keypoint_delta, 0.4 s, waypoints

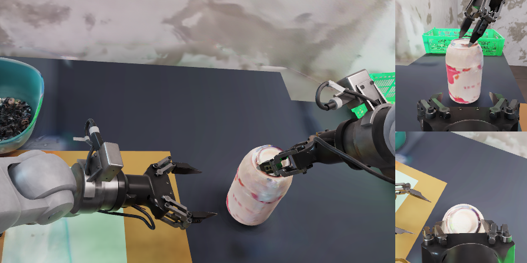R 261 598 458, -30 87 40, 80 0 60, 69. L 154 675 424, 89 35 28, 30 0 -95, 87. Camera 780, 16 76 63, 98 -20 0

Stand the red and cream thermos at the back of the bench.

R494489635533499525469499476 L500500500501500496498500505
